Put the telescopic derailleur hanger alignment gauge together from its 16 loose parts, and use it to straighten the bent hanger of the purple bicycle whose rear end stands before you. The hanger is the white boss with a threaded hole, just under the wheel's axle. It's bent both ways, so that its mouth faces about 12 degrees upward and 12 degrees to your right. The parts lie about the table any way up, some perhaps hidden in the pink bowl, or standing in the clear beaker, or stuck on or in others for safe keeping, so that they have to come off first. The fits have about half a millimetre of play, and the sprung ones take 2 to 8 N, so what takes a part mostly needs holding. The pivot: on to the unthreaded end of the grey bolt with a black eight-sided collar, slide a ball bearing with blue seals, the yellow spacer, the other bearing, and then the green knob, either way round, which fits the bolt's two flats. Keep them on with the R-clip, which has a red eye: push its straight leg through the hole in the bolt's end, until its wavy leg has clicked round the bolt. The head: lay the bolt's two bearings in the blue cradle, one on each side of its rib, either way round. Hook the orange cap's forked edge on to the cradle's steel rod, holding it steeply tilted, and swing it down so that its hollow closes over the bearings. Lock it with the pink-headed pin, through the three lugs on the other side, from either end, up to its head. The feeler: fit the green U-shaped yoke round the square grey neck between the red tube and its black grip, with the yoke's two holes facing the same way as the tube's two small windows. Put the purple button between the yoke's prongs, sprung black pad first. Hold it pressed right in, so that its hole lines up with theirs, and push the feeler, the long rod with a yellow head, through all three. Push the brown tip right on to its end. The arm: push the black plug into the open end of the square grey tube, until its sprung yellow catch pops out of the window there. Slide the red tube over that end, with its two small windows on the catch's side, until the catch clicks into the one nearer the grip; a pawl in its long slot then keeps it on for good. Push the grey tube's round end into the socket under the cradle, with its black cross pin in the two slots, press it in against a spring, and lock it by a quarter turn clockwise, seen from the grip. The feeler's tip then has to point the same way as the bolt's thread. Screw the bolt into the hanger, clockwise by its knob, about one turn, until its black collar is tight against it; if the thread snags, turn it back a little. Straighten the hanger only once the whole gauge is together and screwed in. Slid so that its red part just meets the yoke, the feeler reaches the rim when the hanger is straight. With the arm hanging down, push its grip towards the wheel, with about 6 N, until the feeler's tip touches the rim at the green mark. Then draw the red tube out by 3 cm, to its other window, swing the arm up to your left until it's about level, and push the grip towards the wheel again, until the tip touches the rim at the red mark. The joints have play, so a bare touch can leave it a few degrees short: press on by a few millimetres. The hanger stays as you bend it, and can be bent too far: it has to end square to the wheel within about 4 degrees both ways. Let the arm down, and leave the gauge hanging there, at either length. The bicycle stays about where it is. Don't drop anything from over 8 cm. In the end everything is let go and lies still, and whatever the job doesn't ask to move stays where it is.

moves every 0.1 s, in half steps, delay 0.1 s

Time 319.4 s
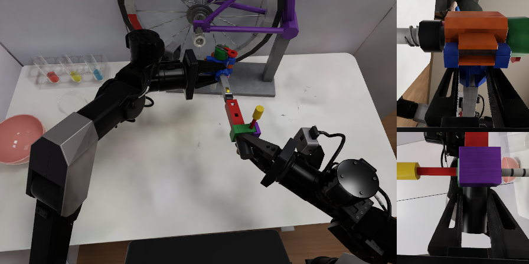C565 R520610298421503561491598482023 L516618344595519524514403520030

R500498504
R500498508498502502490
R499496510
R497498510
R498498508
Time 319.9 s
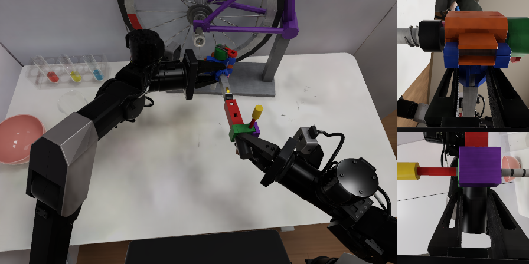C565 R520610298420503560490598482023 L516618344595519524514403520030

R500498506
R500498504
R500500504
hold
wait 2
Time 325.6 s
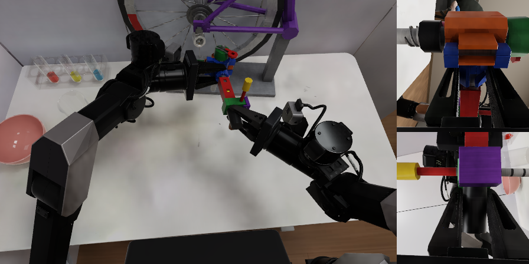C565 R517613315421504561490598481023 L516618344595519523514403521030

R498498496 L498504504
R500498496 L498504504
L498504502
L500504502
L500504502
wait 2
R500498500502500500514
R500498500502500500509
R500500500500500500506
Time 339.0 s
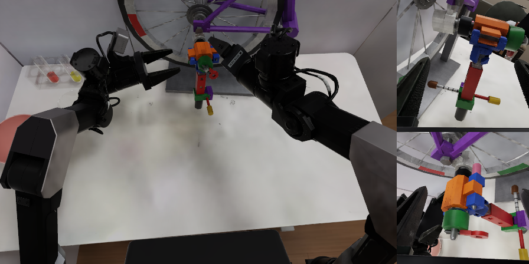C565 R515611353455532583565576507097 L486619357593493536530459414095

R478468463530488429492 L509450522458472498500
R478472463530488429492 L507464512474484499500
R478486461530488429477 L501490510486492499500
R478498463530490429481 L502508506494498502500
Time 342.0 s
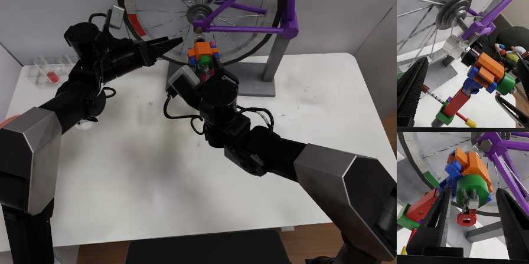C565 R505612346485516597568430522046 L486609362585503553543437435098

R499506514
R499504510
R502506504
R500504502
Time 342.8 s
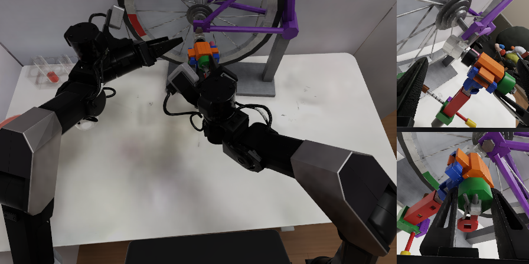C565 R505613348485517597568430523032 L486609362585503553543437435098

R500502500500500500469
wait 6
R500500502497502516490
R500500502494506530490
R502502502491510558490
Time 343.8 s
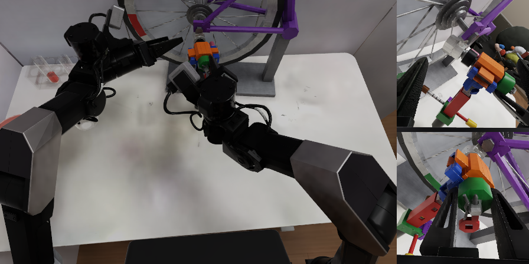C565 R505613348485517597573435522032 L486609362585503553543437435098

R500502504488514583490
R500502504485516593490
R500502504485518595490
R500502504485518597490
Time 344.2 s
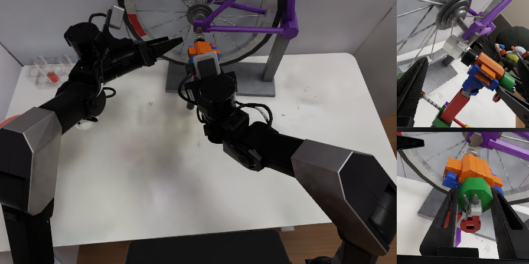C565 R505613349485517597598493516032 L486609362585503553543437435098

R500504504485516595490
R500504504485516595490
R500504504485518597490
R500504504485518597490
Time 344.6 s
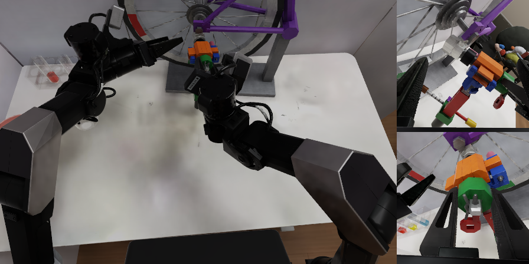C565 R505614349486517598578563501032 L486609362585503553543437435098

R500504504485516597490
R500504504485516597490
R500504504485516595490
R500504504485516595490
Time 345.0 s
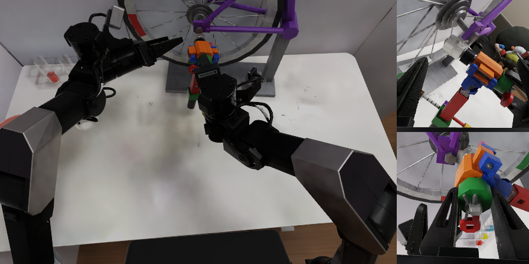C565 R505614349486517598513598485032 L486609362585503553543438435098

R498504504485516597490
R498504504485516597490
R498502504487516597490
R498502504488514585490
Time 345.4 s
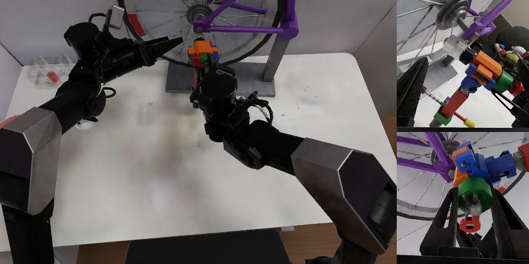C565 R505614349486518597442578478032 L486609362585503553543438435098

R498504504488514573490
R498504502494508546490
R498502502497504518490
R500502502500502508490
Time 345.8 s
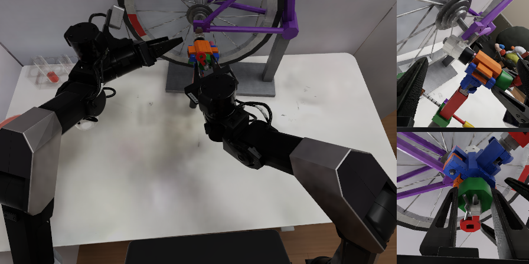C565 R504614350486518597413544479032 L486609362585503553543438435098

hold
hold
hold
hold
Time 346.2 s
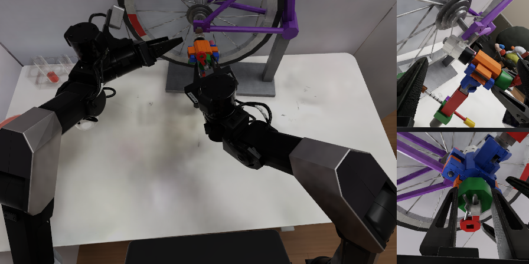C565 R504614350486517597411542480032 L486609362585503553543438435098

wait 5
R500502500500500500515
R500502500500500500515
R500502500498500498512
hold
R500494498
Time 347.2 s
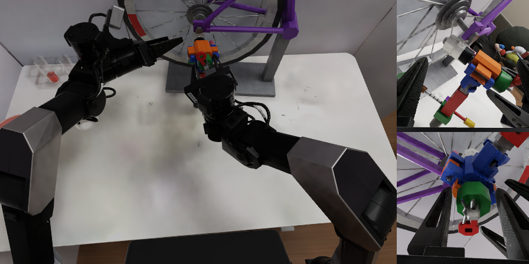C565 R504615350486518597412542480045 L486609362585503553543438435098

R500494498
R500496498
R499494482500498500500
R498492468
R502488458503496488500
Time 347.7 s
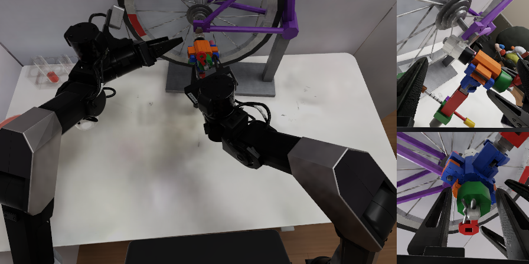C565 R504615349486518597412542480045 L486609362585503553543438435098

R505484452505494476500
R506486466511490444500
R501488482514484419500
R500494494515482407500
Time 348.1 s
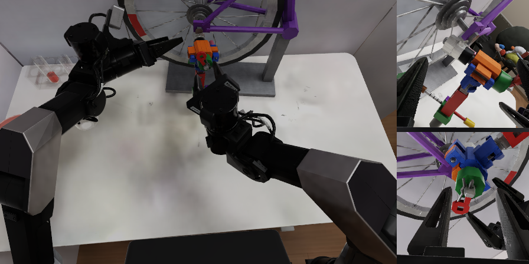C565 R505613343485518597431569477045 L486609362585503553543438435098

R500498498515482401500
R502500498515482399500
R502500498515484399500
R502498498515484399500
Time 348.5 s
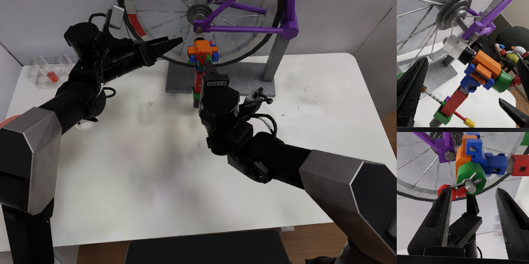C565 R505613342485517597500598483045 L486609362585503553543438435098

R500500498515482397500
R500498500515482399500
R500498500515482399500
R500498498515482399500
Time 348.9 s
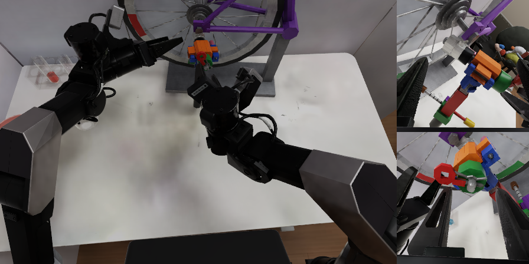C565 R505614342485517597572570499045 L486609362585503553543438435098

R500500498517484399500
R500500498517482399500
R500500498515482399500
R500502498513486411500
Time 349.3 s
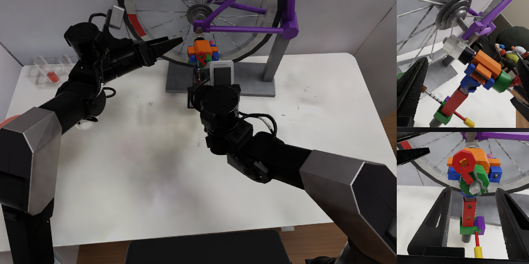C565 R505612342485516597599499516045 L486609362585503553543438435098

R500502500512488425500
R498502500506492454500
R500502498501496482500
R500502498500498492500
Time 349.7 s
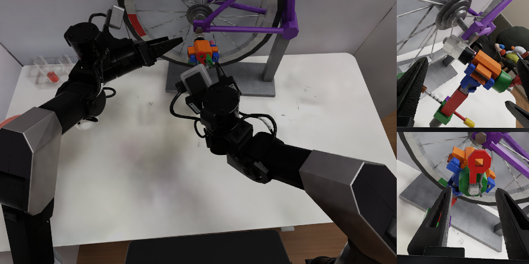C565 R505612342485517597587455521045 L486609362585503553543438435098

hold
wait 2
R502504508
R503508518498500500500
R501508524
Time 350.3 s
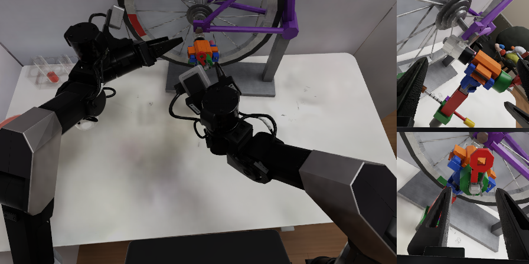C565 R505612343484517597586453522045 L486609362585503553543438435098

R501506526
R499508518
R499508516
R497506516
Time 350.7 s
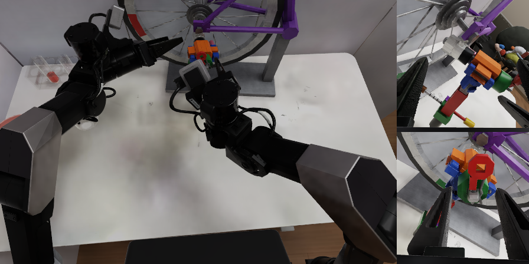C565 R505613346484517597586453522045 L486609362585503553543438435098

R497506518
R497506518
R499508512
R499506510
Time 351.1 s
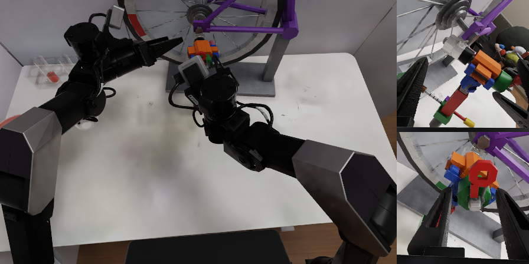C565 R505613348484517597586454522045 L486609362585503553543438435098

R499504510
R500502508500500500460
R502502504500500498460
R500502502500500498469
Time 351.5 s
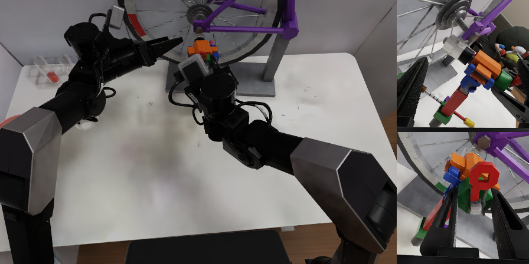C565 R505614350484517597586454522031 L486609362585503553543438435098

R500502502500500500469
R500502502500500500469
hold
R500504502
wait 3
R500502502495506526490
R500504504491510552490
R500502504494508542490
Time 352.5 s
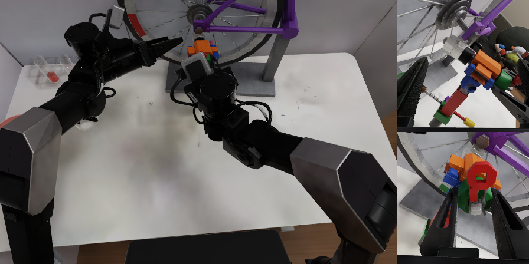C565 R505614350484517597592466521031 L486609362585503553543438435098

R500504504495506528490
R502504504497504514490
R502504504
R502504504
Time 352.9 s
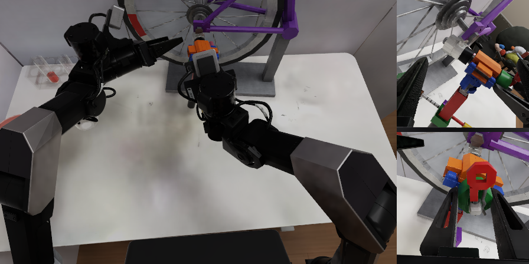C565 R504614350485517597597483518031 L486609362585503553543438435098

R500504504
R502504504
R502504504
R500504504
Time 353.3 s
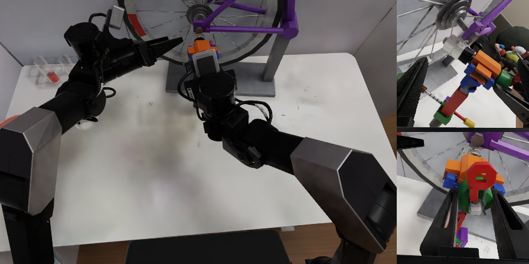C565 R504614350485517597597483518031 L486609362585503553543438435098

R500504504
R502504504
R502504504
R502504504
R502504504
R500504504
R500504504497504526490
R502504506493508550490
R502504506494508542490
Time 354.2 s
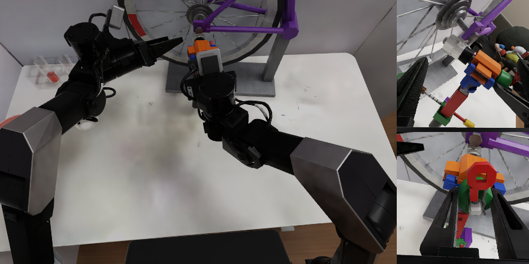C565 R504614350485517597599496516032 L486609362585503553543438435098

R500504506495506528490
R500504506497502514490
R502504506
R502504506
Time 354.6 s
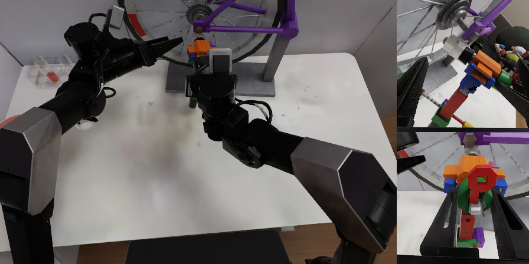C565 R504614350485517597598513513032 L486609362585503553543438435098

R502504506
R500504506
R500504506
R502504506
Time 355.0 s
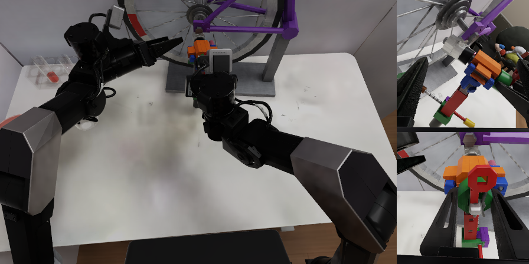C565 R504614350485517597598513513032 L486609362585503553543438435098

R502504506
R500504506
R500504506
R502504506
R502504506
R500504504
R500504506497504526490
R500504506491508550490
R500504506494508544490
R500506506494506532490
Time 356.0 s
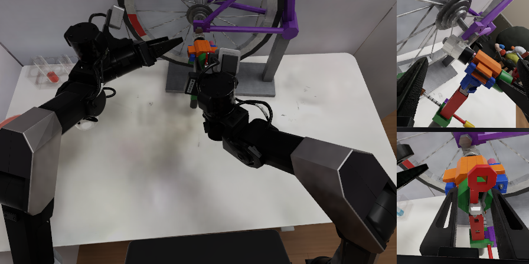C565 R505613350485517597594532509032 L486609362585503553543438435098

R500506506497502520490
R500506506500500508490
R500506506
R500504506
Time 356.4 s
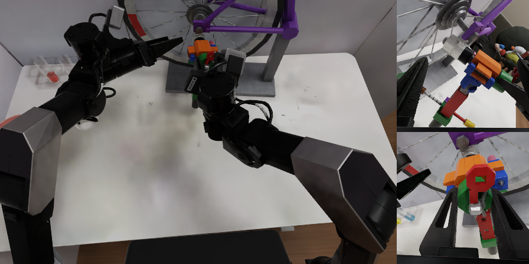C565 R505614350485517597591541507032 L486609362585503553543438435098

R500506504
R500506506
R500504506
R500504506
R500506504
R500506506
R500504506
R500504506
R500506506
R500506506495504528490
R500506506491510552490
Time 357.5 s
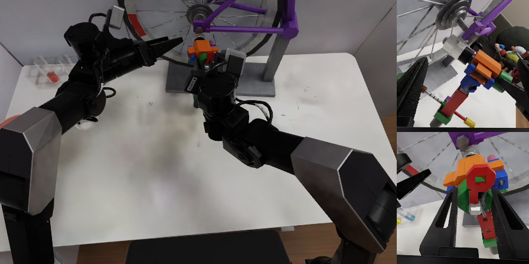C565 R505614350485517597589544506032 L486609362585503553543438435098

R500506506492508548468
R500504506494506534467
R502504504497504518467
R502504504500502508467
